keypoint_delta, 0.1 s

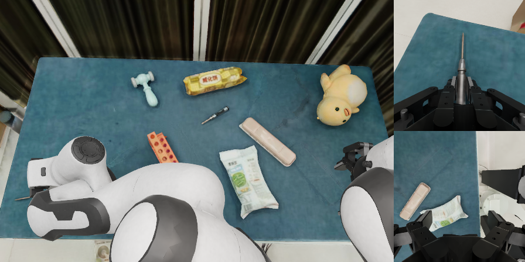R 313 578 111, -1 100 -1, -10 -1 -99, 85. L -384 863 155, -55 83 -12, -21 0 98, 15. Camera 886, 3 93 38, 100 -4 0

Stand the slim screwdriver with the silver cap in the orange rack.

L501499499505500484499500513
